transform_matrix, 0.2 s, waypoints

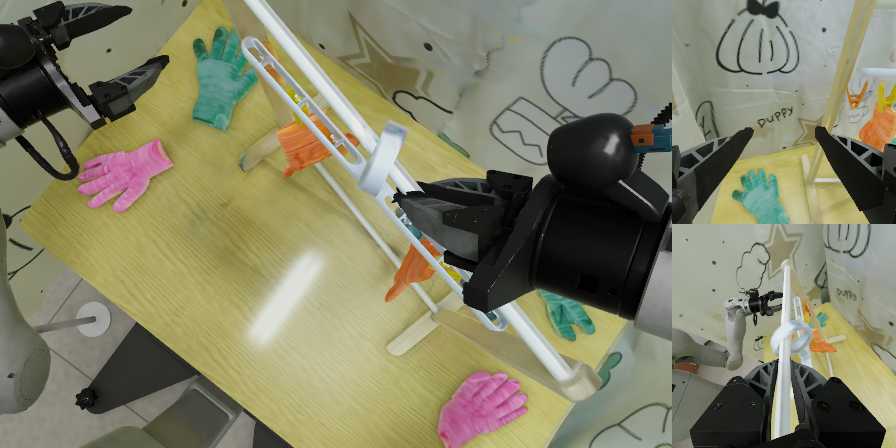R 463 -53 449, -18 80 -57, 83 -18 -52, 14. L 464 305 309, 93 -25 -26, -25 -97 3, 82. Camera 382 -48 783, 9 7 -99, 60 -80 -1
right matrix: 0.520 0.835 -0.182 0.463 0.574 -0.184 0.798 -0.053 0.633 -0.519 -0.575 0.449; gripper: 0.014
left matrix: 0.260 -0.253 0.932 0.464 -0.040 -0.967 -0.251 0.305 0.965 0.028 -0.262 0.309; gripper: 0.082

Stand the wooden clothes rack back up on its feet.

right matrix: 0.506 0.843 -0.184 0.466 0.585 -0.178 0.792 -0.052 0.634 -0.508 -0.583 0.440; gripper: 0.000
